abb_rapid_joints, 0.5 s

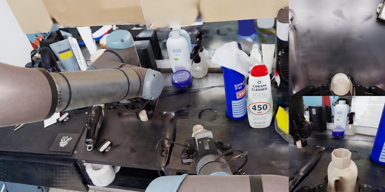R joints 115 -38 102 -214 -78 -186, 621 203 39, 66 56 -50, 64 -77 0, 47. L joints 91 -53 89 -126 -90 -13, 670 450 19, 0 0 -100, -26 96 0, 35. Camera 87 -176 844, 53 54 -66, 54 -81 -23
T_ROB_R: MoveAbsJ [115.4,-37.6,102.1,-214.5,-77.6,-186.3], vmax, fine, tool0;
T_ROB_R: g_MoveTo 47.3;
T_ROB_L: MoveAbsJ [91.2,-52.8,89.0,-125.7,-90.0,-13.5], vmax, fine, tool0;
T_ROB_L: g_MoveTo 34.5;

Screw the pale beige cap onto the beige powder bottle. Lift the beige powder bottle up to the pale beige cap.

T_ROB_R: MoveAbsJ [115.6,-39.2,102.5,-213.2,-77.7,-186.2], vmax, fine, tool0;
T_ROB_R: g_MoveTo 7.1;
T_ROB_L: MoveAbsJ [91.1,-55.5,87.7,-121.6,-90.0,-13.5], vmax, fine, tool0;
T_ROB_L: g_MoveTo 0.3;
